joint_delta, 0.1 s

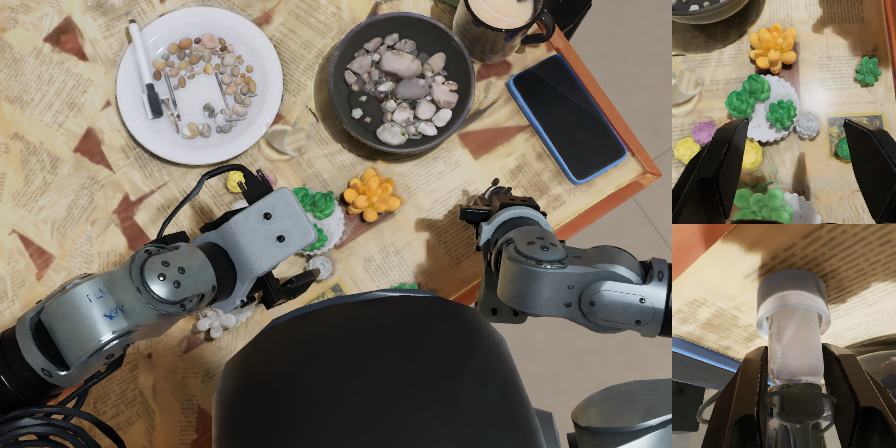R joints -28 -66 55 -41 -79 1 75, 207 -169 44, 48 -13 -87, 28 96 2, 26. L joints -47 65 -36 -44 -70 63 -4, 198 37 101, 19 -62 -77, -95 -31 1, 56. Camera 101 18 732, 17 -3 -98, -20 -98 0

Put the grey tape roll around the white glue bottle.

R504504504507497500496489 L500500500500500500500501
